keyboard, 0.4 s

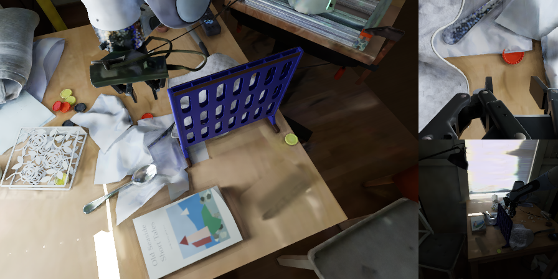R -167 468 374, 0 100 -3, -98 -1 -19, 49. Camera 535, 0 88 47, 100 0 0

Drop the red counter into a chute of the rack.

> d1 f26
